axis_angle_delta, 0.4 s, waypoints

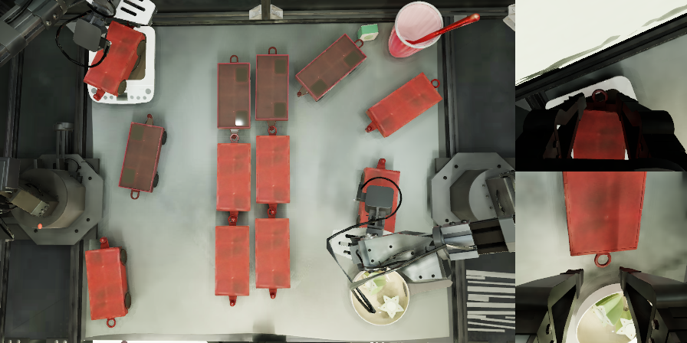R -99 -226 63, -4 -29 -96, -11 -95 29, 34. L 389 288 94, 7 13 -99, -39 -91 -15, 33. Camera 2 -6 850, 7 3 -100, 0 -100 -3

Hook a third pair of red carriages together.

right position: 0.0 -0.9 -2.7; rotation: -0.78 -0.62 0.06 0.5; gripper: 3.4
left position: 0.2 0.4 -2.5; rotation: 0.63 0.66 0.42 0.2; gripper: 3.4
